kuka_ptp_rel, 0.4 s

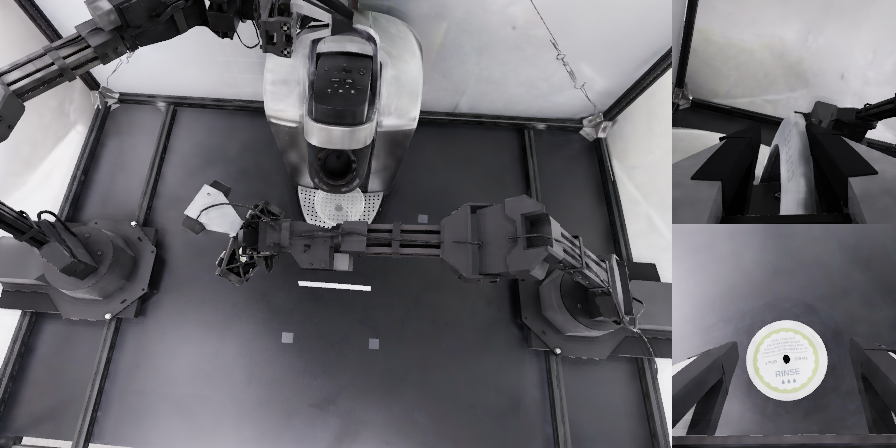R joints -1 46 -35 -14 52 28, 56 172 76, 19 44 -88, 92 -39 1, 60. L joints 47 4 1 90 -49 -103, 269 4 402, -4 -100 -5, -96 2 30, 24. Camera -160 -18 786, 36 3 -93, 7 -100 0

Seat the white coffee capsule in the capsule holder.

R: PTP_REL {A1 0.43, A2 2.24, A3 1.62, A4 -1.32, A5 -3.84, A6 1.58}
R: GRIP(60.8)
L: PTP_REL {A1 0.00, A2 0.00, A3 0.00, A4 0.00, A5 0.00, A6 0.06}
L: GRIP(24.0)
